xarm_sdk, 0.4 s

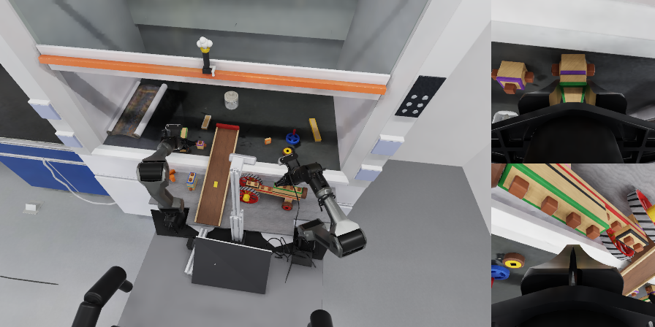R 171 -172 131, 35 31 -88, -60 80 4, 0. L 340 363 48, 60 11 -79, -19 98 -1, 31. Camera -461 -101 1108, 57 10 -82, 17 -98 1
right.set_servo_cartesian([170.6, -171.8, 130.5, 177.3, 27.9, -144.6])
right.set_gripper_position(0)
left.set_servo_cartesian([340.4, 363.4, 48.2, -179.5, 37.8, -168.9])
left.set_gripper_position(309)

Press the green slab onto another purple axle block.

right.set_servo_cartesian([170.5, -171.7, 130.5, 177.3, 27.9, -144.5])
left.set_servo_cartesian([337.3, 360.6, 61.0, -180.3, 36.7, -169.9])
left.set_gripper_position(155)
